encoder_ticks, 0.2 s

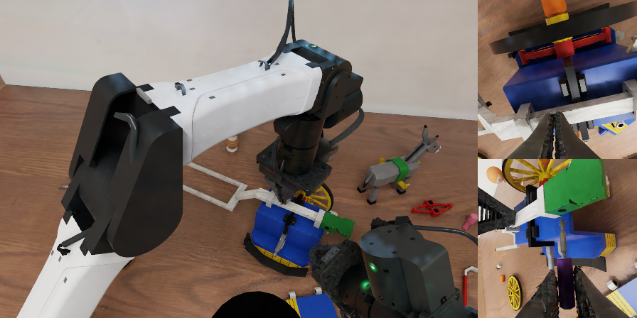R joints 38 41 15 -11 8 70, 219 -112 119, 71 36 -60, -28 -64 -71, 11. L joints -43 132 126 -83 0 -7, 321 -60 130, 0 0 -100, -61 -79 0, 0. Camera -25 2 567, 70 4 -71, 9 -100 3
2480,2519,2219,1927,2133,2845,11,1560,3551,3478,1099,2052,1969,0

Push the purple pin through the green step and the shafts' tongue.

2462,2512,2209,1939,2112,2832,5,1561,3557,3446,1108,2057,1960,0
